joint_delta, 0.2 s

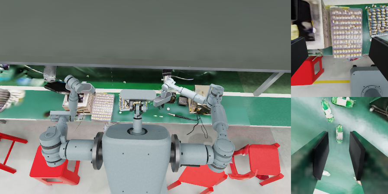R joints 23 78 1 -62 71 76 23, 523 -166 31, 1 1 -100, 50 -87 -1, 28. L joints -13 70 101 119 135 147 -35, 447 380 338, 33 0 -95, -2 -100 -1, 88. Camera -193 -29 1359, 52 0 -85, 3 -100 2

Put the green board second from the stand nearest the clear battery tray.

R497501499503499497495501 L503497498502499499502500
